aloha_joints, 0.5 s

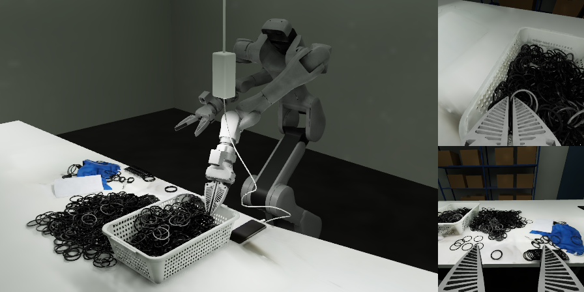R joints -128 3 8 -164 6 -18 5, 335 -260 217, 92 0 -38, -1 -100 -2, 119. L joints -55 30 140 -91 -154 -13 46, 712 238 125, 60 22 -77, 35 -94 1, 4. Camera 1743 1194 879, -70 -62 -34, -66 75 0
[-0.960, 0.521, 2.441, -1.587, -2.695, -0.222, 0.803, 0.04, -2.238, 0.055, 0.138, -2.855, 0.109, -0.310, 0.089, 0.99]

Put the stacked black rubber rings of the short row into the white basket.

[-0.947, 0.519, 2.449, -1.565, -2.683, -0.215, 0.787, 0.00, -2.238, 0.055, 0.138, -2.855, 0.109, -0.310, 0.089, 0.99]
